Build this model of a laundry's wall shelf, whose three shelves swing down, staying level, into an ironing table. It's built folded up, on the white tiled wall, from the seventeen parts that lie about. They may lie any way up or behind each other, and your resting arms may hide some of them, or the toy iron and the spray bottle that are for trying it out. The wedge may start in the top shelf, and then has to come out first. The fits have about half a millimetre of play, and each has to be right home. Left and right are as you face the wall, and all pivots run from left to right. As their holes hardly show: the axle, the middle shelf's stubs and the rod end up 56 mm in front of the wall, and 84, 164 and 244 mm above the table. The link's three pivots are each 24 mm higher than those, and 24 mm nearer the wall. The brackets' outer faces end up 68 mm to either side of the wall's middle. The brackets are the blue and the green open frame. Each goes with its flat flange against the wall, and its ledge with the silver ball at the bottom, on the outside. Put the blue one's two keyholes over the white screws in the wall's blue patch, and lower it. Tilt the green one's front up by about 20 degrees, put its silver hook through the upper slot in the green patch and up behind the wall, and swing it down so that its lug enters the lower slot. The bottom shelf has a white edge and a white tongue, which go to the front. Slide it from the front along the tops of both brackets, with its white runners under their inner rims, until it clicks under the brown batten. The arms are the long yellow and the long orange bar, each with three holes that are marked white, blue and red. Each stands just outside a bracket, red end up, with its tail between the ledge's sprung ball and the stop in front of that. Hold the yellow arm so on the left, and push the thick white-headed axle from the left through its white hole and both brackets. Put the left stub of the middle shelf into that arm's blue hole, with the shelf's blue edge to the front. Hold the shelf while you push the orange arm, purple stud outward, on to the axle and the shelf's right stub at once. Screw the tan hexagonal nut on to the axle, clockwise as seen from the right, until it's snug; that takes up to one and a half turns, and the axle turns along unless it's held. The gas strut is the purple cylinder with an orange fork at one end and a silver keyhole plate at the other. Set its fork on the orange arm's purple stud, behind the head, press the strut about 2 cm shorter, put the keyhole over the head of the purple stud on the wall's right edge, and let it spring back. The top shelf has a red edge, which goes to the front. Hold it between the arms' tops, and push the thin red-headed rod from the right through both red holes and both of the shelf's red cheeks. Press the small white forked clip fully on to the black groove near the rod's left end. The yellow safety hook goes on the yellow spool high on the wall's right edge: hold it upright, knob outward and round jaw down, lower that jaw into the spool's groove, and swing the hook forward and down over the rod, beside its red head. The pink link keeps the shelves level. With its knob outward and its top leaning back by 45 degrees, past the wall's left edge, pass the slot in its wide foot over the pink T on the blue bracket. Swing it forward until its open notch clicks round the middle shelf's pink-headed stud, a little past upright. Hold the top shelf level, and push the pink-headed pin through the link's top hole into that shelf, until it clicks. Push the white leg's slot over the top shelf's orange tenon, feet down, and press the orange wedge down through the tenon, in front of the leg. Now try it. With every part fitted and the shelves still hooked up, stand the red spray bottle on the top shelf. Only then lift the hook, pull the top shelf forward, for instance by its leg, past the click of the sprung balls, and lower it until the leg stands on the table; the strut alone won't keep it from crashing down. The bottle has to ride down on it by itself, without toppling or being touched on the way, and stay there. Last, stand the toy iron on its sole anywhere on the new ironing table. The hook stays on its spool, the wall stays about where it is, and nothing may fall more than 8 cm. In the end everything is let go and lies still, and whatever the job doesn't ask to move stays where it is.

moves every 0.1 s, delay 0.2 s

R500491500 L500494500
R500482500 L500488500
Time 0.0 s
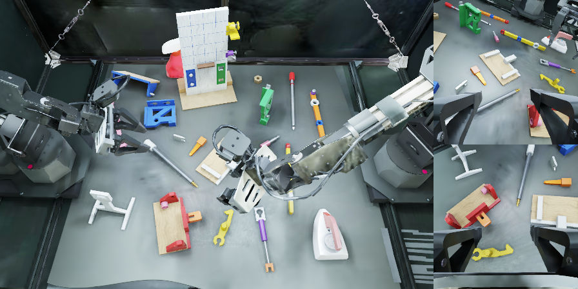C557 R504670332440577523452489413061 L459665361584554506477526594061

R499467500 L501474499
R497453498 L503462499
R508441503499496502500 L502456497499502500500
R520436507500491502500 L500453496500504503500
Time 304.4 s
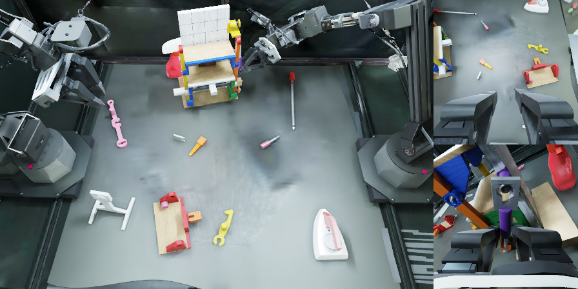C557 R516677431414535462516449416013 L444625359559581498502500600021

R499502498
R499502498
R499502498
R499502498
R499502499
R499502498
R499502498
R499501499
R499501499
R499502498
R499502498
R499502499
R500501499
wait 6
R499501499500499498490
R498501499500498496490
R496499500501497496490
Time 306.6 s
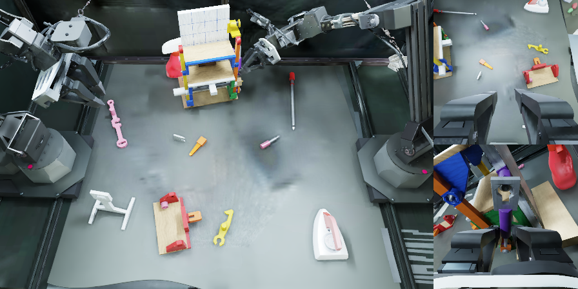C557 R516678431414535462516448416013 L444625359559581498502500600021

R496498501502497496490
R496499501503497496490
R495499500503497495490
R495498499502497497490
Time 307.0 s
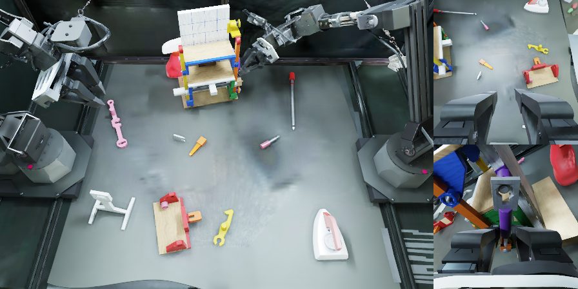C557 R515678431417539460516447417013 L444625359559581498502500600021

R495498499
R495499500
R495499500
R500500500
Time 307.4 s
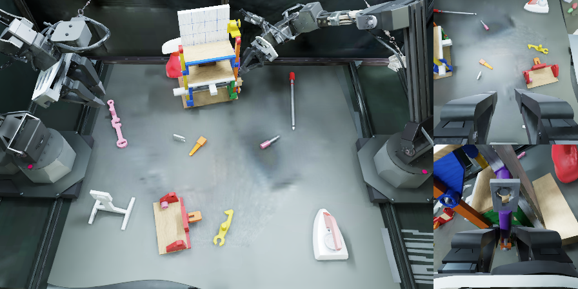C557 R515678431420543458516447416013 L444625359559581498502500600021

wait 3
R500499500
R500498500
R499498499500500499490
R498497499
R496497499
R495496499
R495496498
R495496498
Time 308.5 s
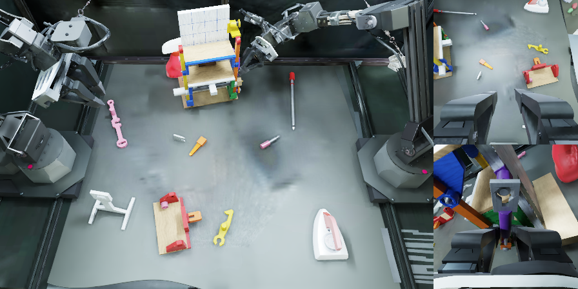C557 R515678431420543458516447417013 L444625359559581498502500600021

R495495498
R495495498
R495495499
R495495499
R495496498
R495496499
R495496499
R495495498
R496494498
R496493497
R496493497
R496493497
R497493497
R497493497
R497493497
R497493498
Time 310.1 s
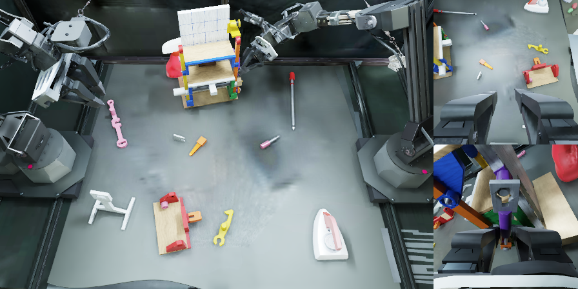C557 R515678430420543458515447417013 L444625359559581498502500600021

R498495498
R500500500500500500490
R500500500
hold
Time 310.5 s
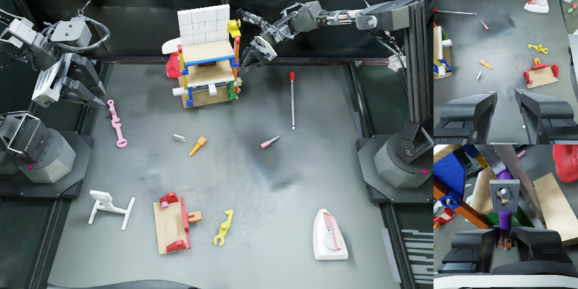C557 R514678430421544458515447417013 L444625359559581498502500600021

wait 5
R500500500500499499490
hold
R500500500501498498490
R500501500501498497490
hold
hold
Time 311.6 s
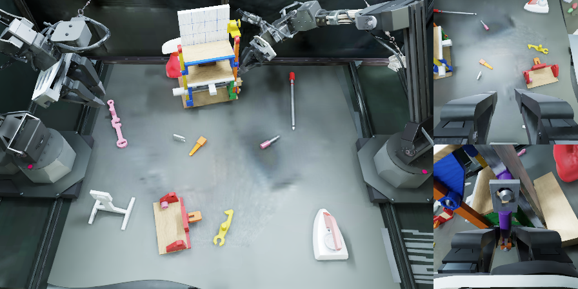C557 R514678430422546457515447416013 L444625359559581498502500600021

hold
hold
hold
R500499502
